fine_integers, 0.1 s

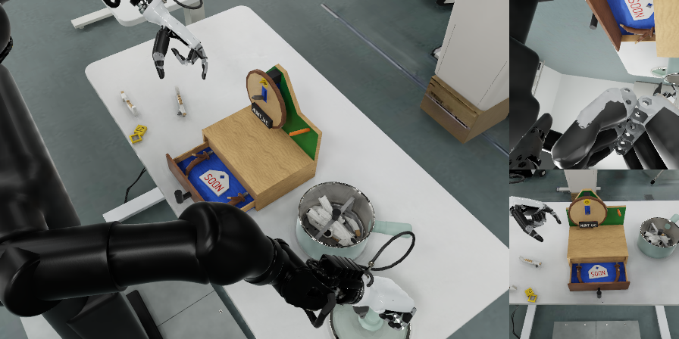R 486 -472 60, 6 24 -97, 96 -27 0, 41, tips -68 128 181, -66 182 195, -65 125 143, -84 131 130, -103 137 119. L 409 143 257, -45 -76 -48, 89 -39 -22, 83, tips 36 92 194, 36 203 204, 45 124 154, 66 127 145, 87 134 139. Camera 105 -620 998, 32 50 -81, 84 -55 0
48567,-47174,6007,-23639,-17986,-2998,4061,-6761,12819,18148,-6576,18210,19526,-6540,12511,14273,-8374,13090,13040,-10253,13724,11943,40943,14270,25703,19201,14535,-13279,8335,3626,9188,19358,3578,20276,20392,4543,12406,15445,6615,12708,14534,8674,13387,13911

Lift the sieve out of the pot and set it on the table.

49740,-44522,9364,-22610,-19070,-2997,4715,-6755,12874,18125,-6594,18132,19530,-6540,12511,14272,-8374,13090,13040,-10252,13724,11941,40945,14269,25704,19197,14526,-13273,8799,3634,9250,19370,3597,20218,20419,4543,12406,15445,6615,12708,14534,8674,13387,13911
